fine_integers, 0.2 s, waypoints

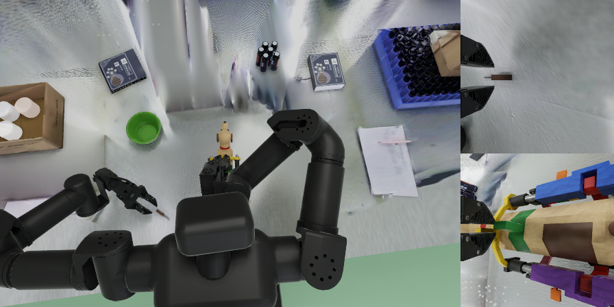R 345 -15 184, 56 -17 -81, 7 99 -16, 12. L 191 273 65, -30 -39 -87, 80 -60 -1, 27. Camera 43 -41 1224, 30 -1 -96, -4 -100 -1
34541,-1540,18373,258,25269,-2281,1205,19125,27300,6537,25387,12798,-6738,2669

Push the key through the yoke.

34551,-1526,18369,263,25254,-2276,0,18211,26499,3981,25294,12881,-6825,2572
